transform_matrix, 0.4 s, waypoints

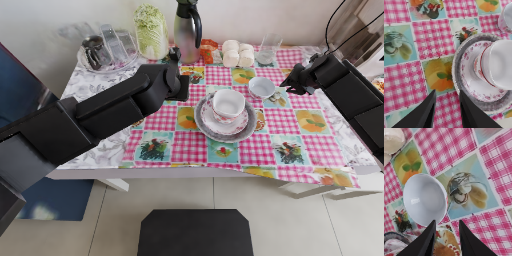R 683 -342 100, 41 21 -89, -43 -82 -39, 30. L 590 51 164, 43 -32 -84, -26 -94 22, 31. Base. Camera 218 25 591, 50 -1 -87, 0 -100 1
right matrix: 0.804 -0.427 0.414 0.683 -0.540 -0.815 0.209 -0.342 0.248 -0.392 -0.886 0.100; gripper: 0.030
left matrix: 0.864 -0.260 0.431 0.590 -0.122 -0.939 -0.321 0.051 0.488 0.225 -0.843 0.164; gripper: 0.031
base: 0.000 0.000 0.000

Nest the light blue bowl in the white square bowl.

right matrix: 0.787 -0.455 0.418 0.690 -0.569 -0.796 0.207 -0.344 0.238 -0.400 -0.885 0.090; gripper: 0.031
left matrix: 0.864 -0.261 0.431 0.584 -0.123 -0.938 -0.323 0.075 0.489 0.226 -0.843 0.169
base: 0.000 0.000 -0.001
